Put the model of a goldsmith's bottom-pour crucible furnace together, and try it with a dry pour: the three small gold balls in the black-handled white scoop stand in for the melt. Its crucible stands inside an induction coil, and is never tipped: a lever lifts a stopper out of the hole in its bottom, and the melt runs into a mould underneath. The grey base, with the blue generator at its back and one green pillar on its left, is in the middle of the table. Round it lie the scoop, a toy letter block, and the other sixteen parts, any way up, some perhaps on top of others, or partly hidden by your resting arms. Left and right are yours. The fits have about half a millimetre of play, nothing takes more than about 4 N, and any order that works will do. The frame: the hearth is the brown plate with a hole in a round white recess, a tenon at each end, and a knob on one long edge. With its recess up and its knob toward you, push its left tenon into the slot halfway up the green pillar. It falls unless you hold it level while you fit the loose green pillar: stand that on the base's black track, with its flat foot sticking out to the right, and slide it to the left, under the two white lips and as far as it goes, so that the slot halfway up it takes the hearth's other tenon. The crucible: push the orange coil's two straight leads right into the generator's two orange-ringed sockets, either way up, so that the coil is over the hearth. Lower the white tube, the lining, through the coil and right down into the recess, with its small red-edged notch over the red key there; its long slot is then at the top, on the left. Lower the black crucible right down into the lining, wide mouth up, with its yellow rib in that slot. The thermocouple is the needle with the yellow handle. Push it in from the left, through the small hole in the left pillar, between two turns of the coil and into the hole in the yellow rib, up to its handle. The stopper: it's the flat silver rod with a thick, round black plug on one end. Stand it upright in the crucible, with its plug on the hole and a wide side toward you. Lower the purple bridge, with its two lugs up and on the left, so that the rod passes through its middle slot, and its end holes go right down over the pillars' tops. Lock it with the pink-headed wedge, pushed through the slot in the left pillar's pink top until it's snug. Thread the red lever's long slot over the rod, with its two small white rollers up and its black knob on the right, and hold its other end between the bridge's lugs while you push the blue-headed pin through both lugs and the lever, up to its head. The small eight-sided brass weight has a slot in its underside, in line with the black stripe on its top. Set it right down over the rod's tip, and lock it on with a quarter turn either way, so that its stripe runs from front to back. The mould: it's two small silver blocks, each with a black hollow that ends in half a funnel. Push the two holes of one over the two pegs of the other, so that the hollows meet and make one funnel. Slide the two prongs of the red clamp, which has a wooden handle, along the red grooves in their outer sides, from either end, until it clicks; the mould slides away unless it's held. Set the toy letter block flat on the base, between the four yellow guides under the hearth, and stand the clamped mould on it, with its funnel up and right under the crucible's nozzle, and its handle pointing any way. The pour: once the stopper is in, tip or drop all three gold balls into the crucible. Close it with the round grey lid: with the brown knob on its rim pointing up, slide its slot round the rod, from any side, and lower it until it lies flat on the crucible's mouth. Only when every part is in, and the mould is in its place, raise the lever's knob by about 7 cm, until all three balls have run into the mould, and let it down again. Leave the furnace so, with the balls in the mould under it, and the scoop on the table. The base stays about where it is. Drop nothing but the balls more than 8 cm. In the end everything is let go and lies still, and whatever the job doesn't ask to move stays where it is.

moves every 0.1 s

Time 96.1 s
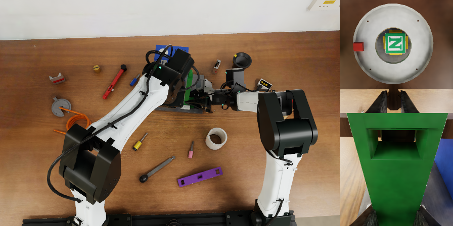C568 R514686338404527508508501600030 L498670328500597524600502492016

R493502499 L501500498
R493502499 L501500498
R493502499 L501500498
R493502499 L501500498
R493502499 L501500498
R493502499 L501500498
R494502499 L501500498
R494502498 L501500498
R494502498 L500500498
R494502499
R494502498
R494502498
R494502498
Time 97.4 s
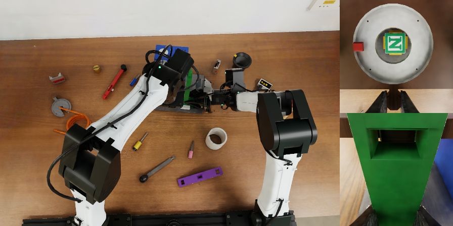C568 R514686338404527508508501600030 L498670328501597524600501492016

R493502499
R492502499
R492502500
R493502500
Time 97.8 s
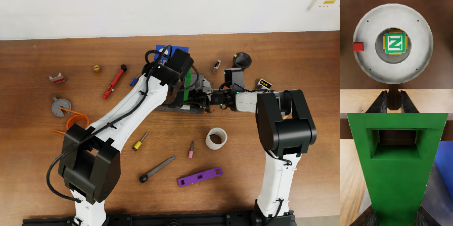C568 R513686338404527508508501600030 L498670328501597524600501492016

R493502500
R493502500
R493502500
R493502500
R493502500
R493502500
R493502500
R493502500
R493502500
R493502500
R493502500
R493502500
R493502500
R496501500 L501500499500500500522
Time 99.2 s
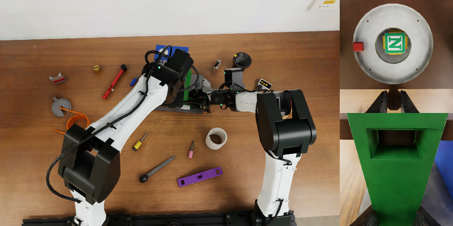C568 R513686338404527508508501600030 L498670328501597524600501492018

R499501501500500499490 L501500499500500500522
R500501501 L501500500500500500517
R502500501 L501498502
R502500501500500500522 L501498502
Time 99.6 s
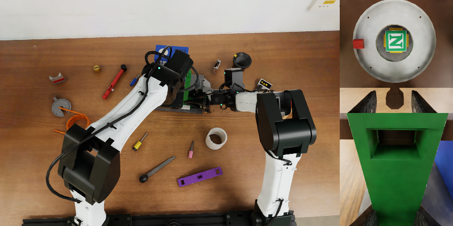C568 R513686338404528508508501600031 L497670327501597523600501492036

R501500501501500500522 L501498502
R501500501500500500519 L501498502
R501493499500499503500 L501498502
R501491499501498503500 L501498502
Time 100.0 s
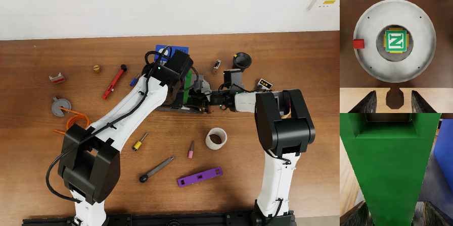C568 R513689338405531510511501599051 L497670327501597523600501492036

R501491498501498503500 L501498502
R501491498500498503500 L501498502
R501491498500498503500 L501498502
R501492499501498503500 L501498502
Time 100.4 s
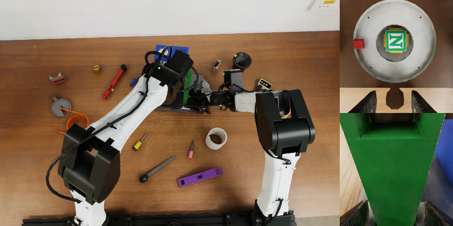C568 R513688338405530509510502599051 L497670327501597523600501492036

R501492501502499503500 L501498502
R500492501 L501498502
R500494501 L501498501
R500496500 L501499501
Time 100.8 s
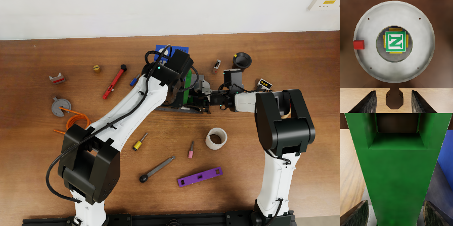C568 R513687338404528508508501600051 L497670327501597524600501492036

R500497501
R501497501
R501498500
R501498500
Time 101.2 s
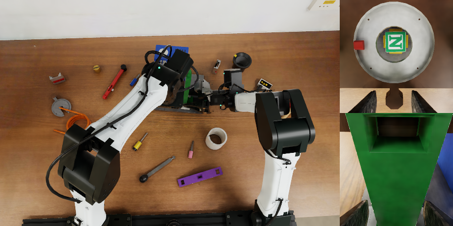C568 R513687338404528508508501600051 L497670328501597524600501492036

R501498501
hold
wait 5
R504497500 L500496499
R507495499 L501493498
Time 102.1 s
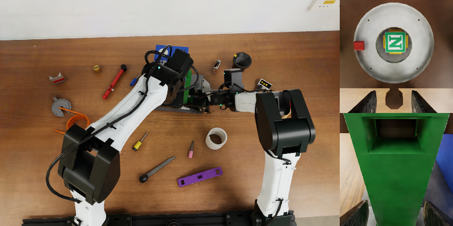C568 R513687338404528508508501600051 L497670328501597524600501492036

R518493498 L501482495
R527491498 L500473492
R527490500505499500500 L500470492
R523486505510498501500 L502471494
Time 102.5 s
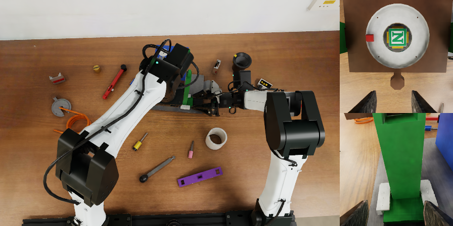C568 R522687335405529507511512599051 L497662326501597523600501492036

R511485508512497501500 L502481495502500499469
R503486508512497501500 L502491496501500499469
R499489507510497501500 L497490498500499498487
R499491506507498501500 L493483499500498496500
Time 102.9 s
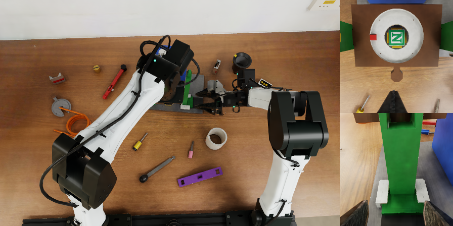C568 R524685335404528508510506599051 L497658326502597524600500492001

R499492506506498501500 L488470500502497492500
R499493507505499501500 L485460501503496489500
R499494505504499500500 L488466500503497490500
R499497503 L489467499503498490505
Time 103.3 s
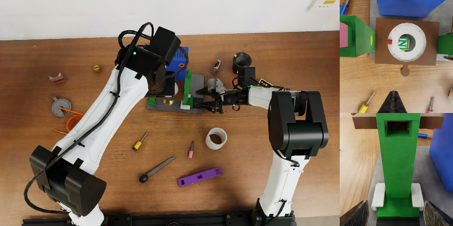C568 R524684336404528508509502600051 L492648327507595529600494497001

R500498502 L489469496501499489505
L488471496501499489500
L489477497500502488500
L490486497497507487500
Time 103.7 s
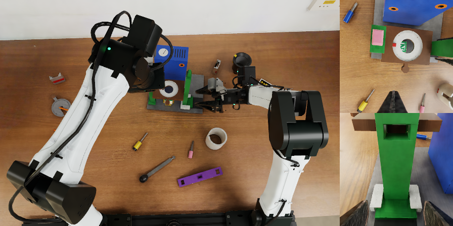C568 R524683337404528508508501600051 L486638327517593533598482501002

L493508499493513485500
L497526502491519484500
L501538500490522482500
L503547498488524481500
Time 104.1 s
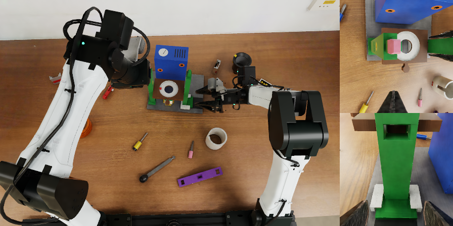C568 R524683337404528508508501600051 L481640330534590527594467491002

L503551498489524479500
L502551498491523477500
L501545496494521475500
L500540496496519474500
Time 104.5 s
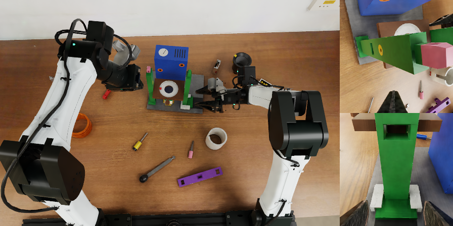C568 R524683337404528508508501600051 L477651332554583515583449478002

L498534496499517472500
L496532496502515471500
L494528496504512470500
L493524495506510470500
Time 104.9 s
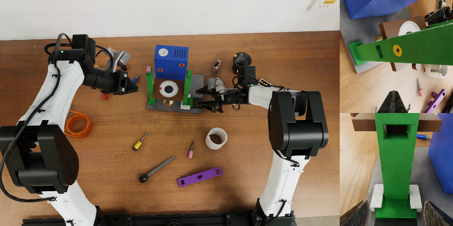C568 R524683337404528508508501600051 L472658333573567512567433467002

L493522497507508471500
L492521498508505472500
L498530504502503480500
L504540508495502488500
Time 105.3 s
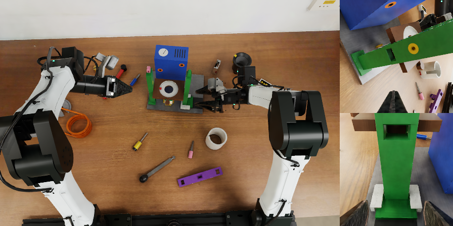C568 R524683337404528508508501600051 L468664335585551515552425460002

L507538507493502493500
L509539511491501497500
L511535514492500500500
L511537514490499502500
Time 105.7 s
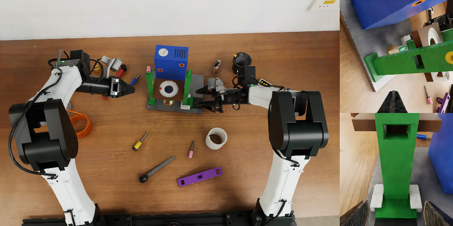C568 R524683337404528508508501600051 L469673340585551513552423463002

L510538508488499503500
L511534505489498503500
L514529503491498502500
L515525500491499501500
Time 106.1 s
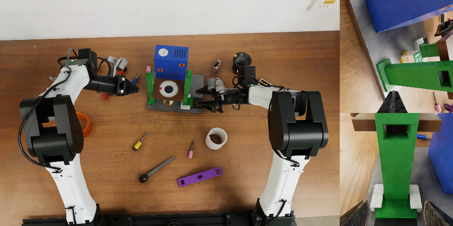C568 R524683337404528508508501600051 L471679343582556512557424468002

L515525497490499500500
L512525497491499499500
L509522497492499499500
L510520495493500498500
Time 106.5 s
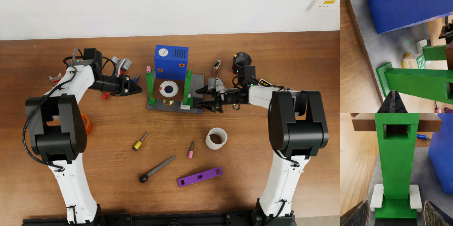C568 R524683337404528508508501600051 L473681344581558512558424471002

L512518494494500498500
L515518493494501498500
L514519490493501498500
L510519489492501498500
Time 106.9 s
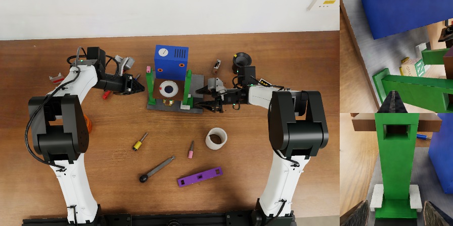C568 R524683337404528508508501600051 L476681346581558512558425470002

L507519489492501498500
L505519489493500498500
L505518489493501498500
L505519488493501498500
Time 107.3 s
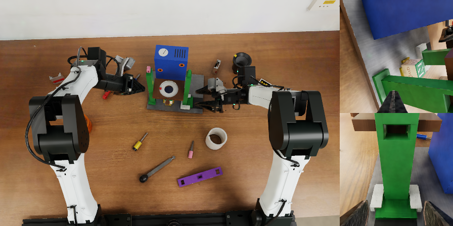C568 R524683337404528508508501600051 L476682345581558512559424471002

L505517489493501498500
L505514491494501498500
L503507495497500498500
L502500498
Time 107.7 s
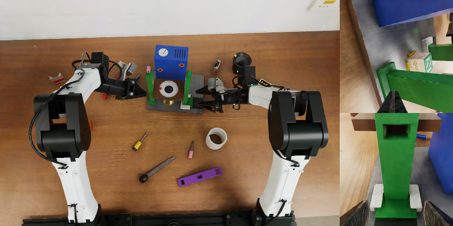C568 R524683337404528508508501600051 L477686342581558508558423475002

L501497500
L501496502
L500496502
L500497502
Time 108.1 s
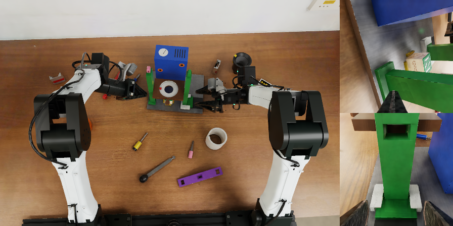C568 R524683337404528508508501600051 L477686342582557508557422475002

L500497501
L499498501
L500498500
L500498500
L499498500
L499497501
L500497501
L501497501
L503497500
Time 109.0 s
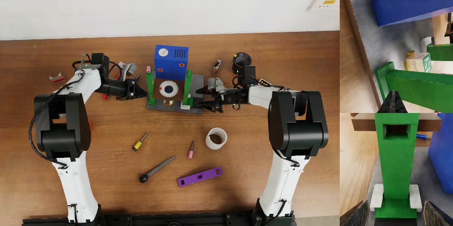C568 R524683337404528508508501600051 L477686342582557508557422475002

L506497500
L510497499501501499500
L511496499
L511495499
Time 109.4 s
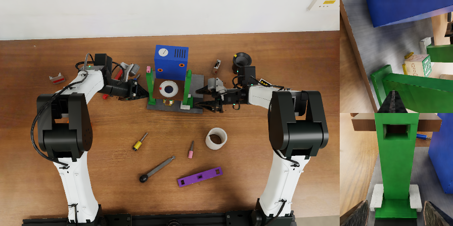C568 R524683337404528508508501600051 L480687342582556508556421474002

L510495499
L509494499
L510492499
L513491498
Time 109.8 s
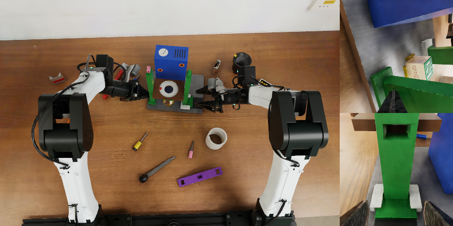C568 R524683337404528508508501600051 L480688342582556509557421476002

L515491498
L517491498
L518491497
L518491497501503499500
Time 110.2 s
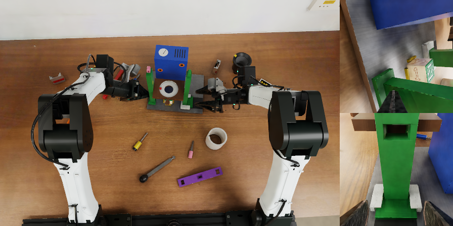C568 R524683337404528508508501600051 L480688343581557510558422477002

L518490496501503499500
L518490496502504499500
L518490496502504499500
L518490496502504498500
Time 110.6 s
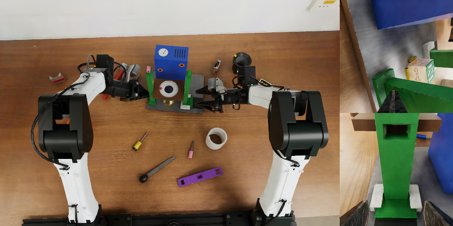C568 R524683337404528508508501600051 L480688343581558510559422478002

L518490496502504498500
L518490496502504497500
L518490496502504497500
L518490496501504497500
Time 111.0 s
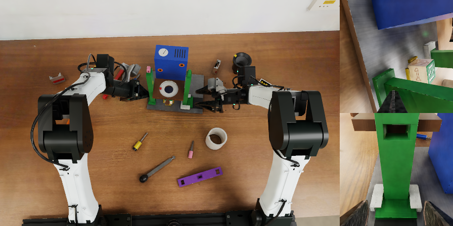C568 R524683337404528508508501600051 L480688343580559511560423478002

L518490496501504497500
L518490496502504497500
L518490496502504497500
L518490496502505497500
L517490496501505496500
L500500500500500500500
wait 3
L506498497500502498500
L510496496499502497500
L520492491499505494500
L530488487498507490500
L536486484498509488500
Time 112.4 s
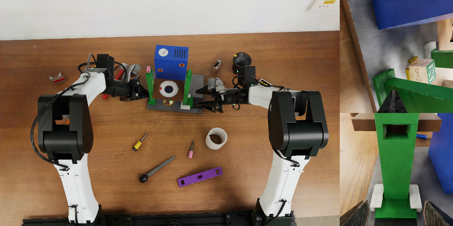C568 R524683337404528508508501600051 L480688343580559511560423478002

L542484482497510487500
L543483482497510487500
L541484483498509487500
L536485485498508488500
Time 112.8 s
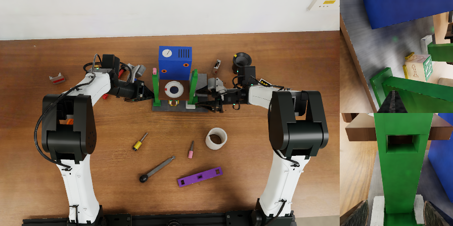C568 R524683337404528508508501600051 L485688341582557507557421477002

L532485487498507489500
L529486488499506490500
L529486489499506491500
L523488492500504493500
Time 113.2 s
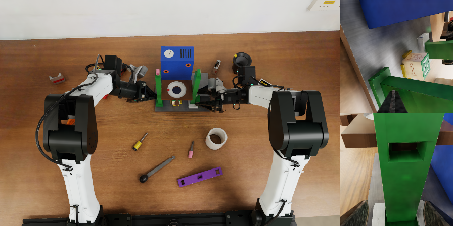C568 R524683337404528508508501600051 L487687341583556507555420478002

L517490495501503495500
L508494499501501498500
L499498503502500501500
L489500506502498503500
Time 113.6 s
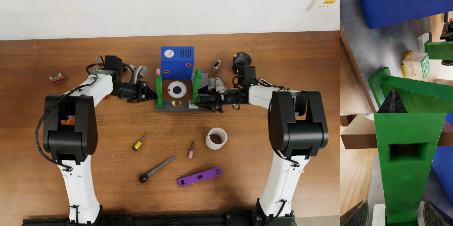C568 R524683337404528508508501600051 L487687341583555507555420478002

L481501508502497505500
L480501508503497505500
L475499509503497505500
L471496510504497505500
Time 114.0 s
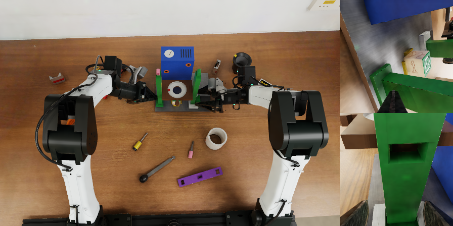C568 R524683337404528508508501600051 L486688339583556506556420480002

L469494512504497505500
L471493515506498504500
L474492516507499504500
L479495514507499504500
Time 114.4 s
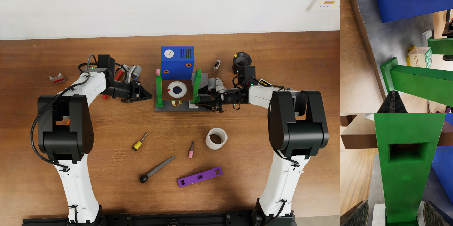C568 R524683337404528508508501600051 L482686340582557507557420481002

L479496512506499504500
L479497511504498504500
L477496512504498504500
L477496512505498504500
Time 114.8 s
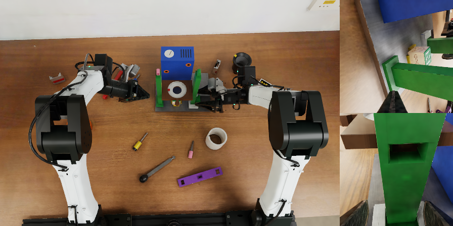C568 R524683337404528508508501600051 L480685340582557507557420480002

L480498512505498504500
L482499511504498503500
L484499510504499503500
L484499510504499503500
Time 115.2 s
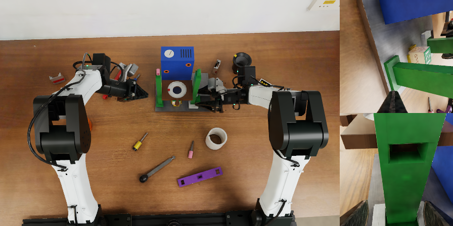C568 R524683337404528508508501600051 L479685341582557507557420480002

L485500510504498503500
L485501510503498503500
L487502508503498503500
L492502506502499503500
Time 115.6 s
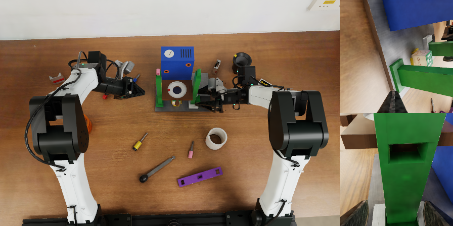C568 R524683337404528508508501600051 L475684343581558511559422478002

L497505501
L500503501
L500503500
L501502500
